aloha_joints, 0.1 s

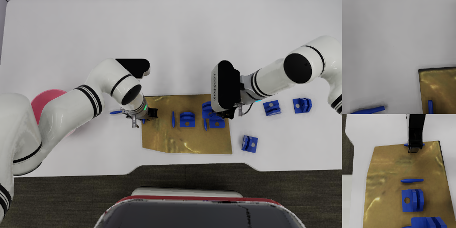R joints 41 104 -119 -63 64 66 -59, 325 -75 108, 0 36 -93, 100 0 0, 19. L joints -58 -115 146 37 -64 -54 -42, 312 131 16, 0 0 -100, 0 -100 0, 17. Camera 143 7 861, 21 5 -98, 1 -100 -5
[-1.014, -1.999, 2.548, 0.638, -1.122, -0.942, -0.735, 0.27, 0.708, 1.810, -2.069, -1.098, 1.111, 1.158, -1.036, 0.30]

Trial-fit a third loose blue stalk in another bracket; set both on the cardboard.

[-1.006, -1.930, 2.559, 0.782, -1.104, -0.998, -0.806, 0.26, 0.708, 1.810, -2.069, -1.098, 1.111, 1.158, -1.036, 0.00]
